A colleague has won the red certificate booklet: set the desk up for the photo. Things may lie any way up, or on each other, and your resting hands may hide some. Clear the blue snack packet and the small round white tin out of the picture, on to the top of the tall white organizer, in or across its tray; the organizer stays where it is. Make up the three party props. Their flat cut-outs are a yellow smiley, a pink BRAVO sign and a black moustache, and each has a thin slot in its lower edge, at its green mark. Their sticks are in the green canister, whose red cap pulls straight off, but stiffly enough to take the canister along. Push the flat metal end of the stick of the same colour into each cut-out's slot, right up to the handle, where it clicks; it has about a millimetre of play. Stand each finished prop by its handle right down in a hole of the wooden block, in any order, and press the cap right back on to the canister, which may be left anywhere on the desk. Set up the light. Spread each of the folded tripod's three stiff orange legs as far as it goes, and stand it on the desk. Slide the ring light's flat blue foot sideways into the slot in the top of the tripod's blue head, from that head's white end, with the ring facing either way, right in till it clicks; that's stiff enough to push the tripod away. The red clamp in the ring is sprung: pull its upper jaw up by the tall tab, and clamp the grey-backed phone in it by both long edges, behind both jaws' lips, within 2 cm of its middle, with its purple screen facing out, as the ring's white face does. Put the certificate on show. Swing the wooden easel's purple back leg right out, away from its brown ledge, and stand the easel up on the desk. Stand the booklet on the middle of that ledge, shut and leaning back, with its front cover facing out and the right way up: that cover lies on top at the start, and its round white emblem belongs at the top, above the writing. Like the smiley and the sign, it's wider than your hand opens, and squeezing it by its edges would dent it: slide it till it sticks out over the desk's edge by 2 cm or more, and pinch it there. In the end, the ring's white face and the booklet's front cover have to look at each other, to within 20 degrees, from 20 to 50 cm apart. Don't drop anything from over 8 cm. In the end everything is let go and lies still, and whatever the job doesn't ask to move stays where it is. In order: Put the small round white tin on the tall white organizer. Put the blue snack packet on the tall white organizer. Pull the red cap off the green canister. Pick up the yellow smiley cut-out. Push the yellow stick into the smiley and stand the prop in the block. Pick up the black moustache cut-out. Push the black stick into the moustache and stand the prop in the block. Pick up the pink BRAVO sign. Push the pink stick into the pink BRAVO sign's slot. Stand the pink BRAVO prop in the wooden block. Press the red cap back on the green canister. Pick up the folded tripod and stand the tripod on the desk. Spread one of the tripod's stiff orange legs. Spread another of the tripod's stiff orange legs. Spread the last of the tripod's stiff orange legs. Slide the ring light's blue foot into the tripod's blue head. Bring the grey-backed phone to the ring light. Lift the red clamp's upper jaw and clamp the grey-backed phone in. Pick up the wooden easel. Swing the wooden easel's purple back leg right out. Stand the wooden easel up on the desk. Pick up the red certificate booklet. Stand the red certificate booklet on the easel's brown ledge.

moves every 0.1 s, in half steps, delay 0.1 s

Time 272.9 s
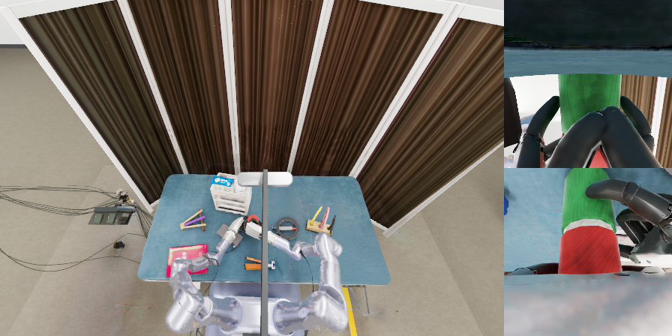C552 R502790377500571570400497502061e580720320 L498809377599517499501500600063e423741301

R499498499504482498490
R499498499504488498490
R497498497504494498490e505504497
hold
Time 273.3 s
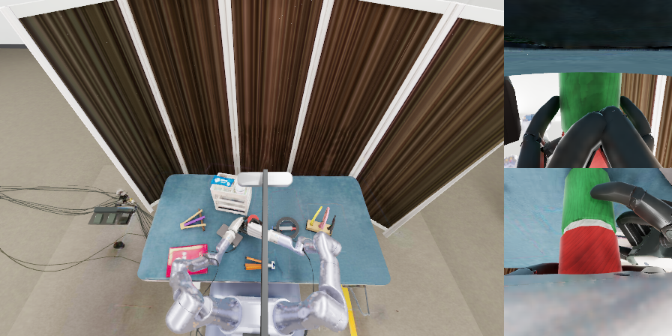C552 R502790377494570571400498493061e579719321 L498809377598517499501500600062e423741301

hold
hold
hold
hold
